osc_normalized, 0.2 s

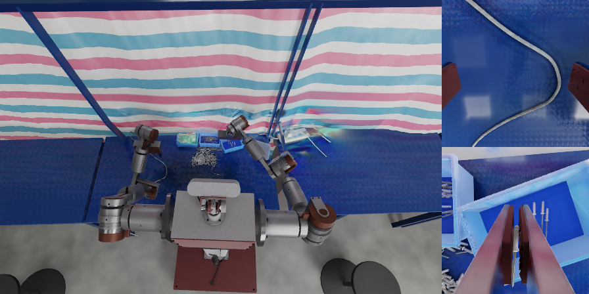R 622 -59 93, 37 0 -93, 0 -100 -1, 3. L 460 422 107, -2 0 -100, -1 -100 0, 84. Camera -176 -26 1421, 48 1 -88, 4 -100 1

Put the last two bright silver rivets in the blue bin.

[0.003, -0.007, 0.002, 0.000, 0.000, 0.000, 1.00, 0.000, 0.000, 0.000, 0.000, 0.000, 0.000, -1.00]
